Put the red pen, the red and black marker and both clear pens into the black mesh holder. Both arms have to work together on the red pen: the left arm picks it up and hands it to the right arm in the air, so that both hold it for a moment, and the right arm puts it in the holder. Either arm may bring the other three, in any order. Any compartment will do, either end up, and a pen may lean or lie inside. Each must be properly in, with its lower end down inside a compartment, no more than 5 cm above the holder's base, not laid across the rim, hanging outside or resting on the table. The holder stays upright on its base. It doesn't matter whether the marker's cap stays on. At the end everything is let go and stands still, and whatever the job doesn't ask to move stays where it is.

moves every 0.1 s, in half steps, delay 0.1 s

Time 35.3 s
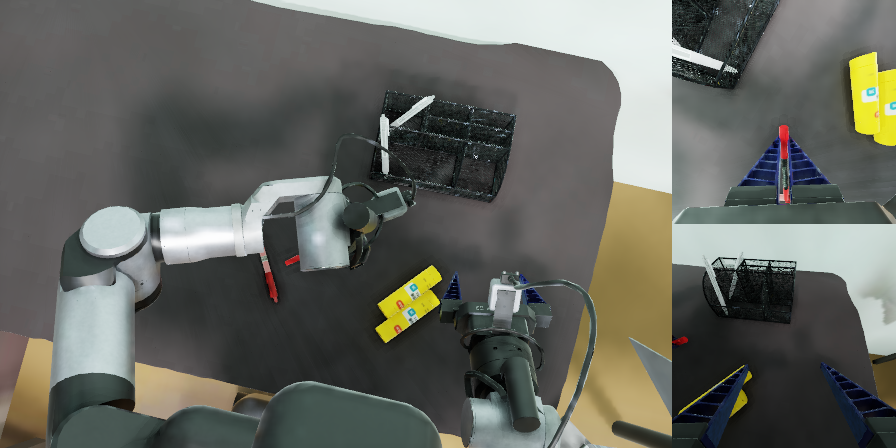C581 R557799277505560579600499494104e543752158 L502811295520598509538500408012e428730278

L518486514501498496490
L534474527504498491490
L547464538509494478490
L551464540513492468490
L528478522508496480490
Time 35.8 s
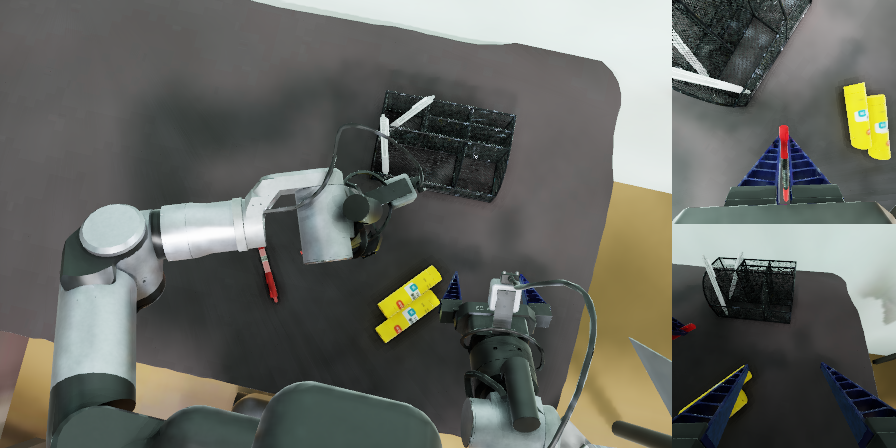C581 R557799277505560579600499494104e543752158 L510805302533593516542500409012e427730278

L529478520508496480490
L542468534514492471490
L547464538516490465490
L549466535514490465490
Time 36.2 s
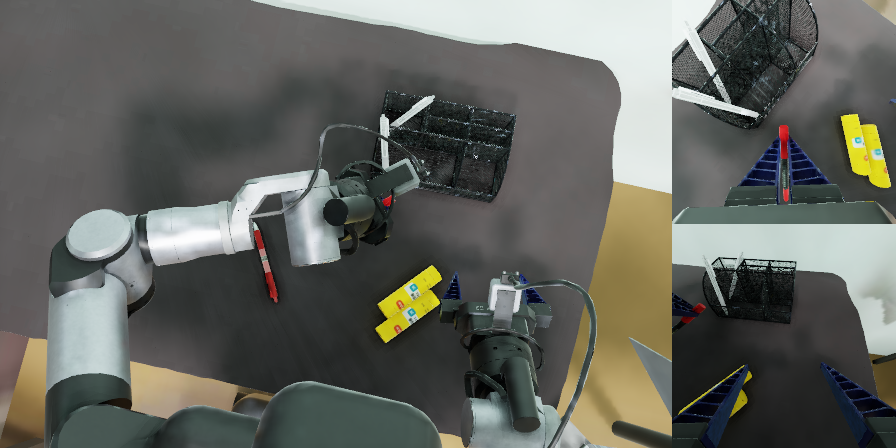C581 R557799277505560579600499494104e543752158 L517800308547585524546500411012e424732276

L547466534513490467490
L549464535513492467490
L551464534514492465490
L545466538514490465490e506544464
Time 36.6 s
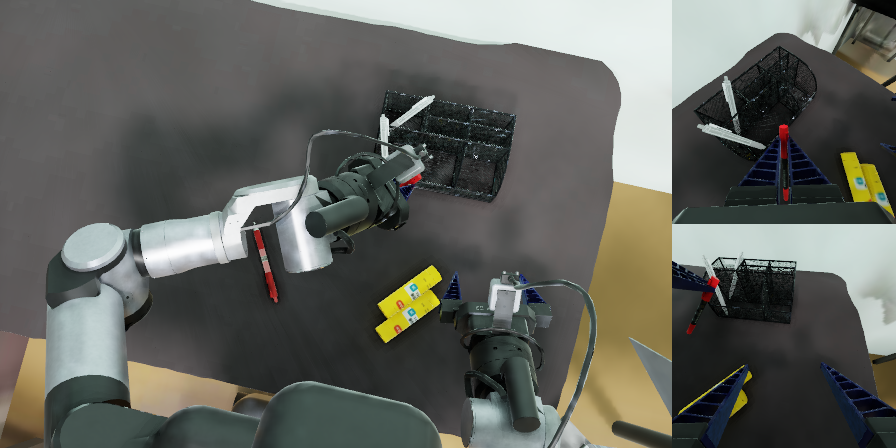C581 R557799277505560579600499494104e543752158 L528792316564567536551498414012e422737272

L544468535513490467490e514546460
L545468538513490467490
L547468538514490465490
L544470539514490465490
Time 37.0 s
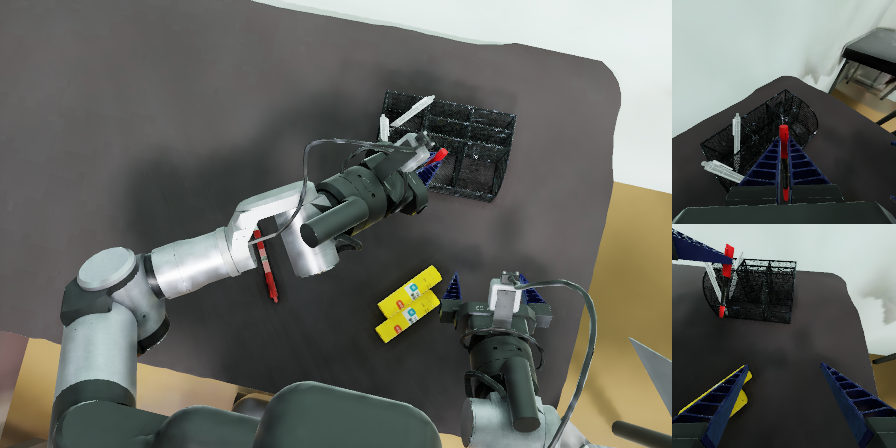C581 R557799277505560579600499494104e543752158 L538784324576544548555494417012e426745265

L542488536510492470490
L536504534508492475490
L527512528507492481490
L513510516504496491490
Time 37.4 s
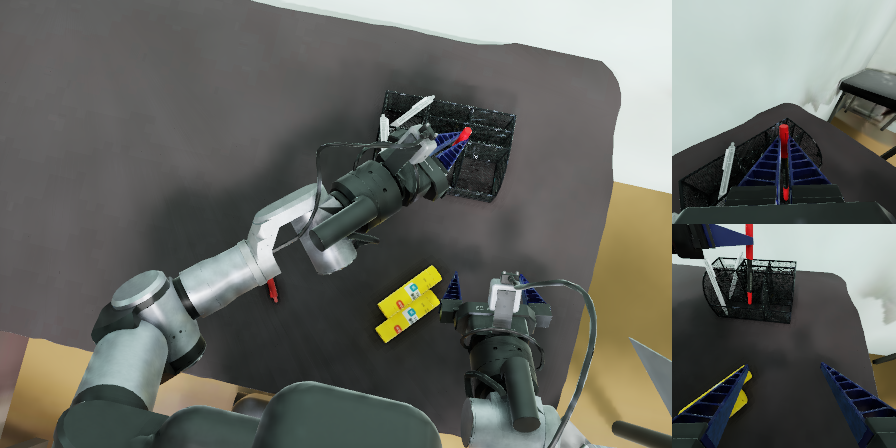C581 R557799277505560579600499494104e543752158 L549781331581521555558489419012e436751257

L500520506501498496490
L497522501
L499524497
L497518501
